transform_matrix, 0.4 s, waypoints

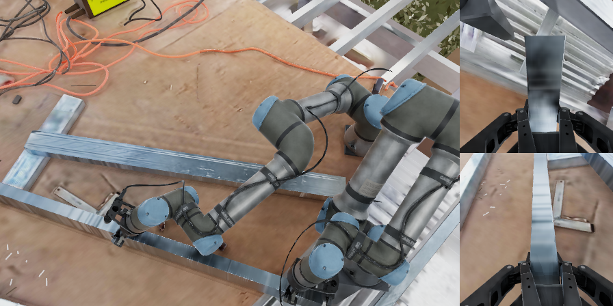R 837 300 77, 58 -1 -82, -15 -98 -9, 44. L 257 390 84, 17 8 -98, 14 98 11, 44. Camera 393 636 1287, 9 -50 -86, -99 -17 0
right matrix: 0.802 -0.151 0.579 0.837 -0.176 -0.984 -0.012 0.300 0.571 -0.092 -0.815 0.077; gripper: 0.044
left matrix: -0.976 0.137 0.170 0.257 0.153 0.985 0.082 0.390 -0.157 0.106 -0.982 0.084; gripper: 0.044

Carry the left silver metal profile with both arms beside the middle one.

right matrix: 0.786 -0.147 0.601 0.837 -0.178 -0.984 -0.009 0.302 0.593 -0.100 -0.799 0.113; gripper: 0.003
left matrix: -0.972 0.135 0.190 0.257 0.152 0.985 0.076 0.389 -0.177 0.103 -0.979 0.101; gripper: 0.004
